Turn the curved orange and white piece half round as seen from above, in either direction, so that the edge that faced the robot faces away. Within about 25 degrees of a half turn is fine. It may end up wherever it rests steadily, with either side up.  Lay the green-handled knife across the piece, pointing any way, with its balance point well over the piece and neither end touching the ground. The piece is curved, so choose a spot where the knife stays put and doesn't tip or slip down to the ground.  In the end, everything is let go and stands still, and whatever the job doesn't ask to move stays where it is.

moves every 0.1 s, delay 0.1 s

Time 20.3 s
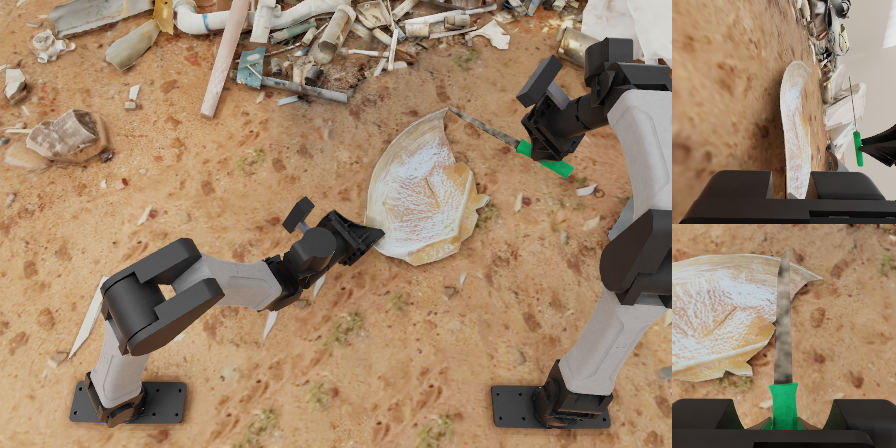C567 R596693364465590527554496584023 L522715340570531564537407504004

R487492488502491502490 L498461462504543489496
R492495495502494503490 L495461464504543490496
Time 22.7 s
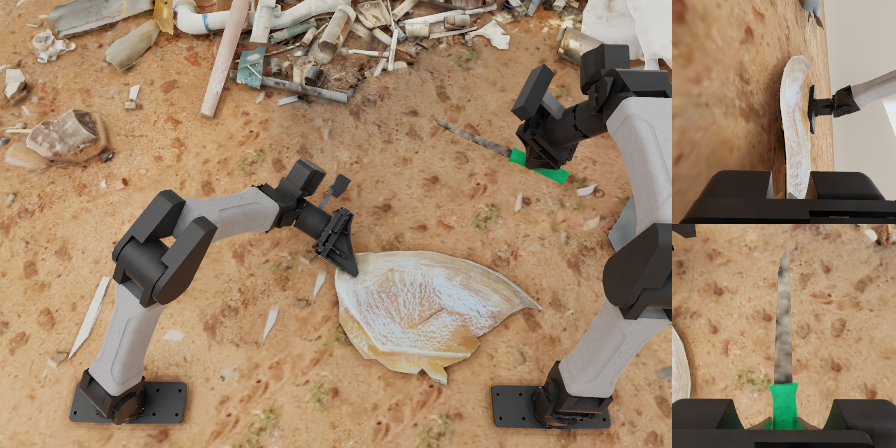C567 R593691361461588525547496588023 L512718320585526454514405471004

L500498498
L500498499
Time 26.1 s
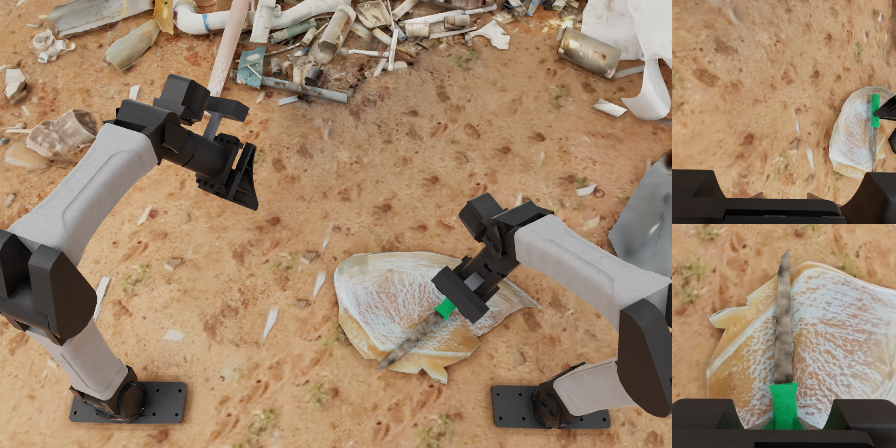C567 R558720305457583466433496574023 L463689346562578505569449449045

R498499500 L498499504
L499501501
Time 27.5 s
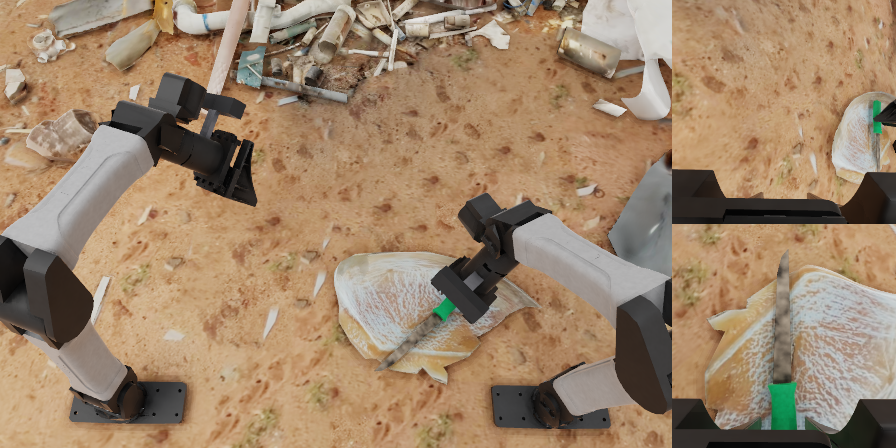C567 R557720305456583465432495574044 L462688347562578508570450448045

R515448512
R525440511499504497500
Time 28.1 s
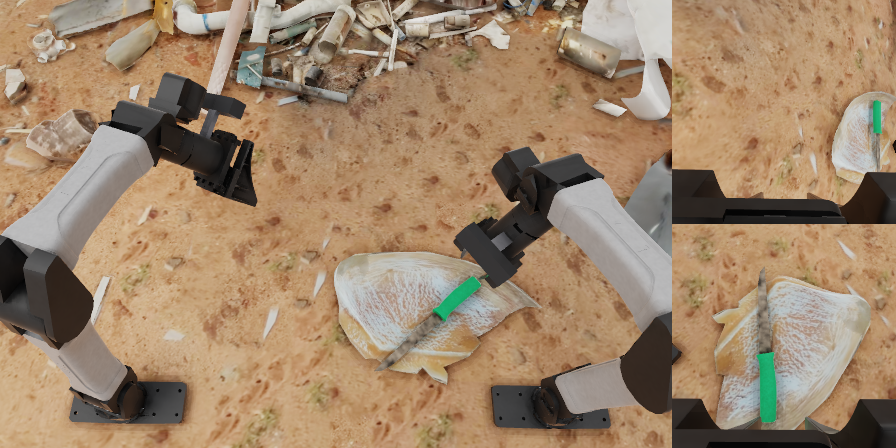C567 R564698315452584474441491580044 L462688347562578508570450448045

R536492515501542483500
R529493520505540486500
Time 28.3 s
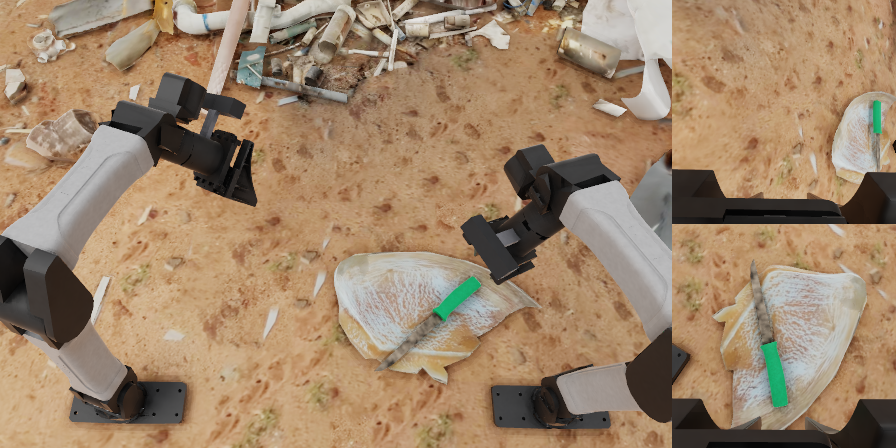C567 R570696315456588481459499591044 L462688347562578508570450448045

R523493525508536489500
R516495520507526493500
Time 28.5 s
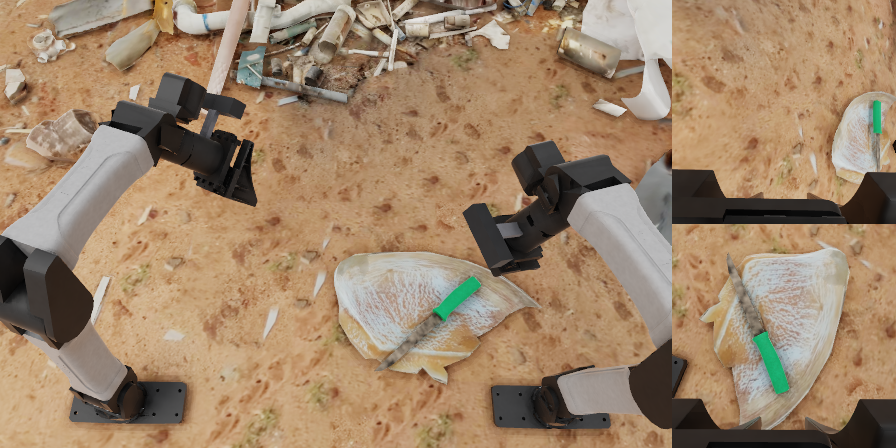C567 R572696317457590488471499596044 L462688347562578508570450448045

R513497513505517495500
R511498508504511496500
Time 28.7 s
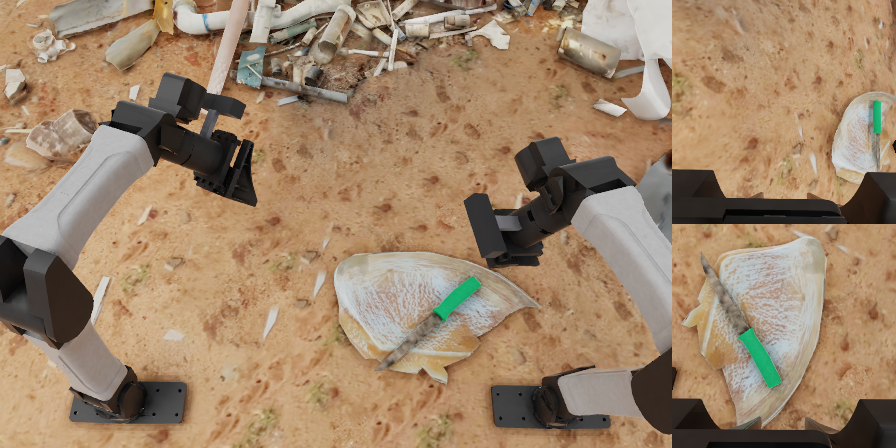C567 R573695319458591495481497598044 L462688347562578508570450448045

R510498504503507496500
R510498503503506497500
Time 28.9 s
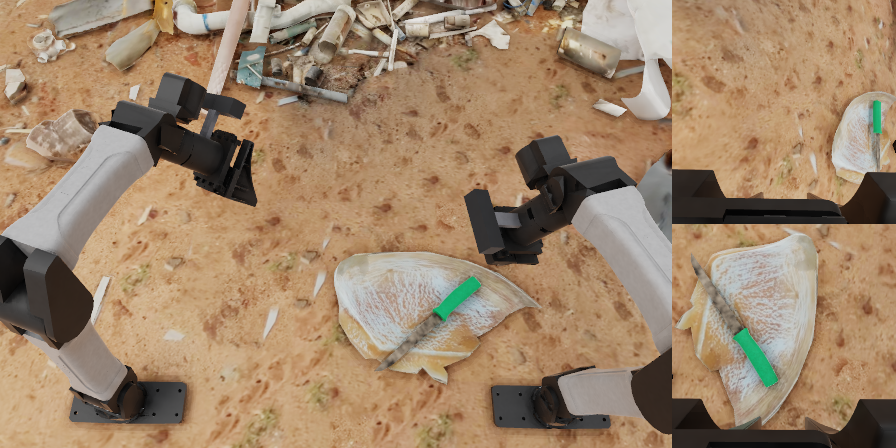C567 R573695320459591496484497599044 L462688347562578508570450448045

R510498502503505497500
R508498501502504497500
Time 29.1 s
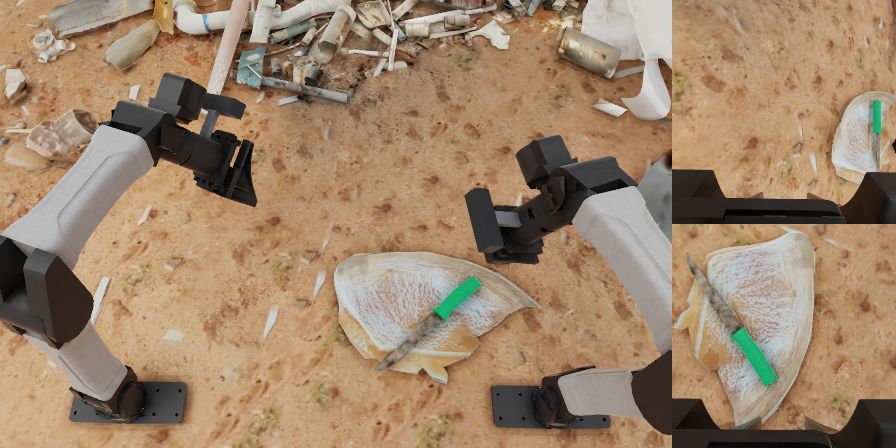C567 R574695320459591498486496599044 L462688347562578508570450448045

R506501500501502498500
R503503498
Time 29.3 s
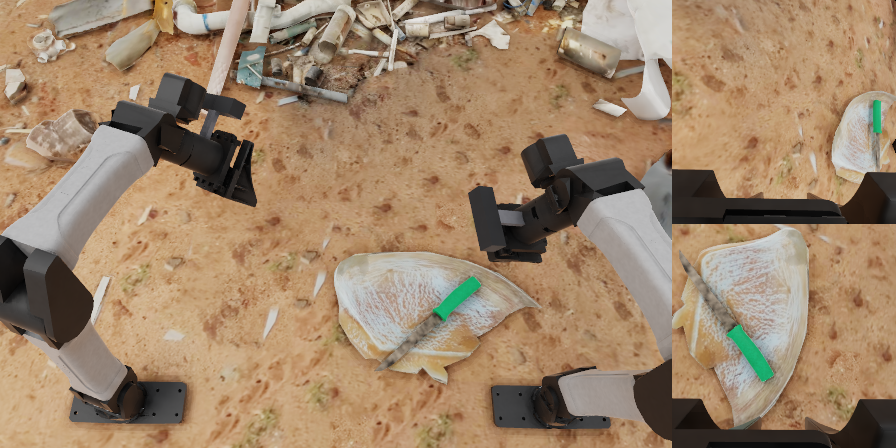C567 R575694321461592501489494599044 L462689347562578508570450448045

R501503498
R500501499
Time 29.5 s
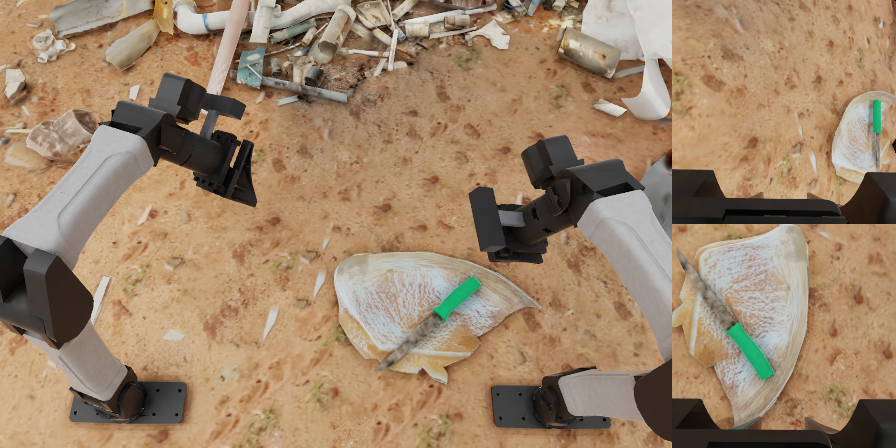C567 R576694321461592501489494599044 L462689347562578508570450448045

R500500500
hold
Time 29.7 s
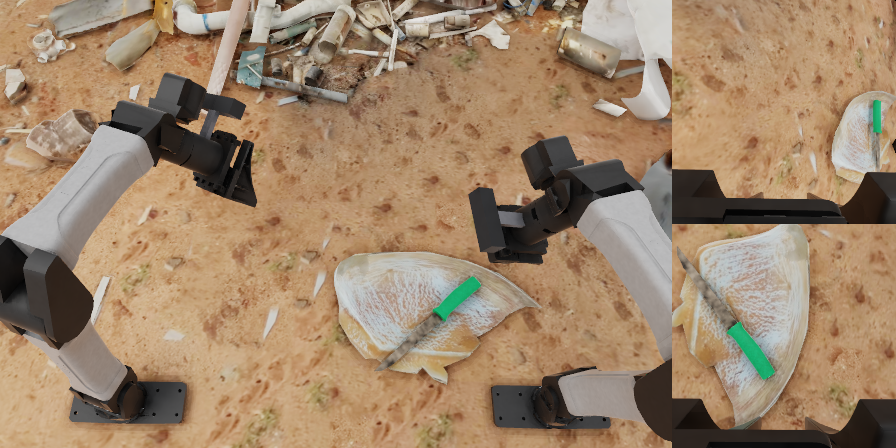C567 R576695321461592501489494599044 L462689347562578508570450448045

hold
hold
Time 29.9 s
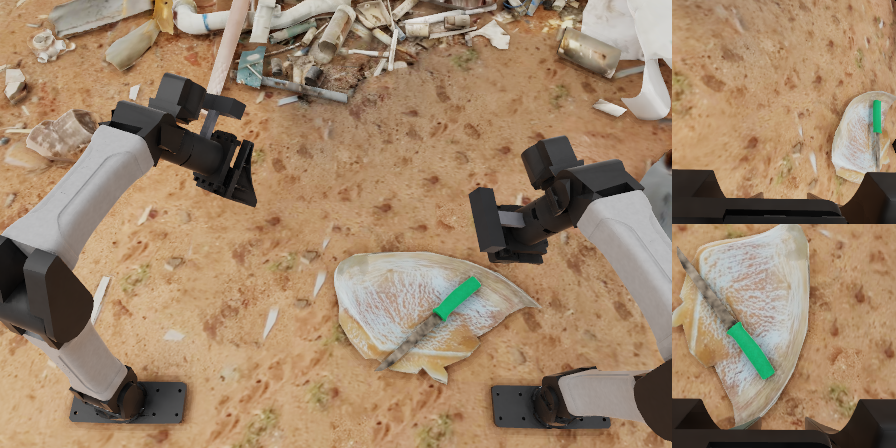C567 R576695321461592501489494599044 L462689347562578508570450448045

hold
hold
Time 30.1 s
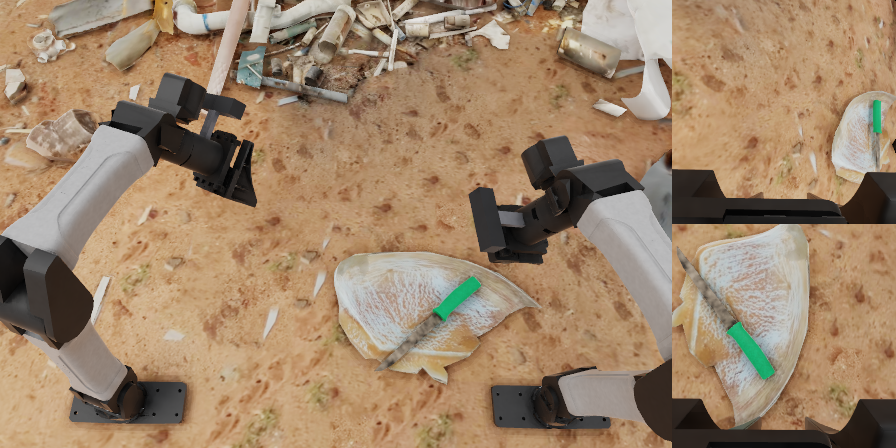C567 R576695321461592501489494599044 L462689347562578508570450448045

hold
hold
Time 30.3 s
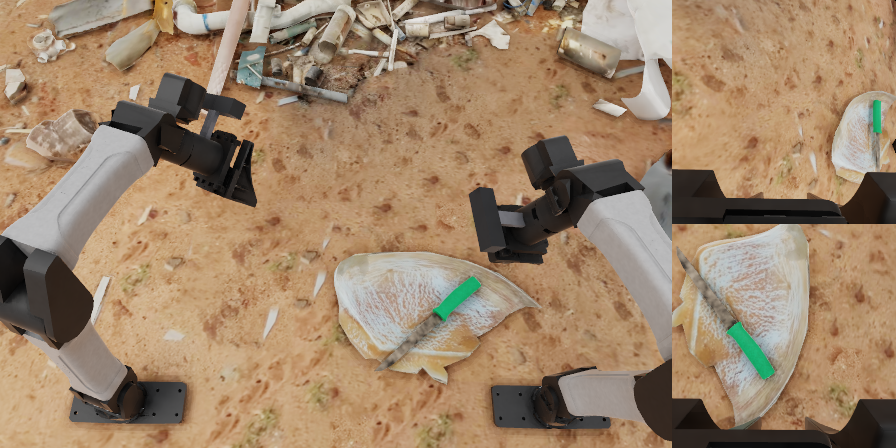C567 R576695321461592501489494599044 L462689347562578508570450448045

hold
hold
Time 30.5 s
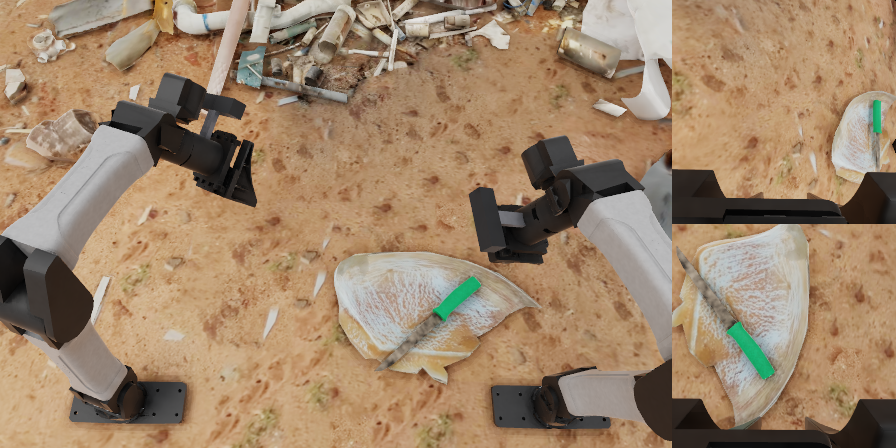C567 R576695321461592501489494599044 L462689347562578508570450448045

hold
hold
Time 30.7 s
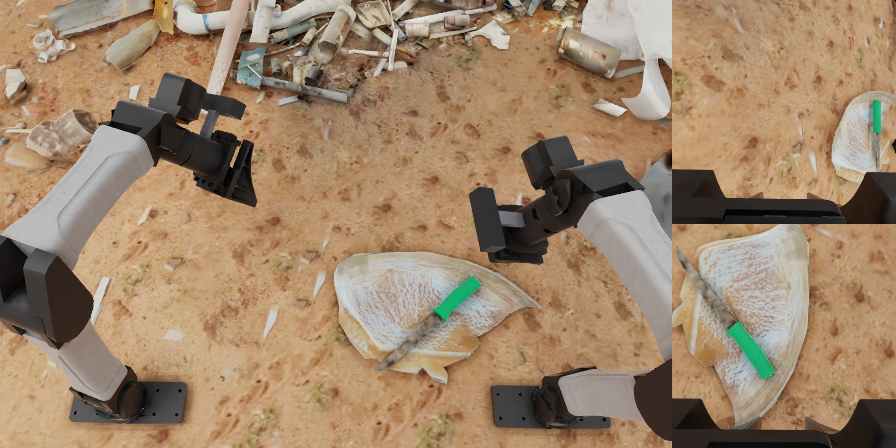C567 R576695321461592501489494599044 L462689347562578508570450448045

done
